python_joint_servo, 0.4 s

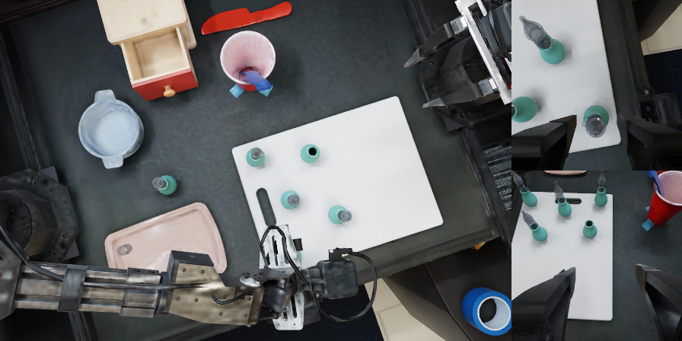R joints 6 -68 59 -2 49 2, -15 -263 220, -5 76 -65, 100 7 0, 61. L joints -28 22 -1 9 47 -23, -227 -11 99, -8 -38 -92, -98 18 1, 43. Camera -106 25 753, 8 -3 -100, -32 -95 0
right.servo_j([0.103, -1.190, 1.031, -0.028, 0.859, 0.038])
right.gripper.move(0.061)
left.servo_j([-0.484, 0.378, -0.025, 0.151, 0.818, -0.395])
left.gripper.move(0.043)

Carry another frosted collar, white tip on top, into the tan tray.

left.servo_j([-0.484, 0.405, -0.010, 0.153, 0.803, -0.407])
left.gripper.move(0.044)
